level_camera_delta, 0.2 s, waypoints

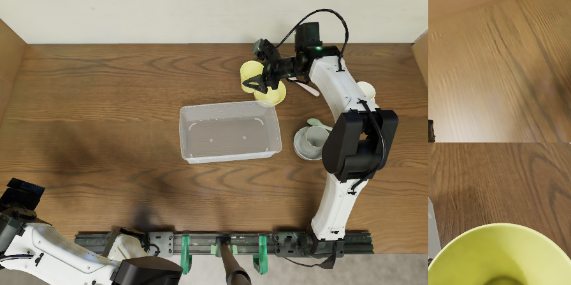R 114 622 443, -81 54 21, 28 5 96, 76. L -491 588 36, -66 71 23, 34 1 94, 92. Camera 788, 0 95 32, 100 0 0

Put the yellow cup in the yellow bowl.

R535509507504497504459 L500500500500500500501
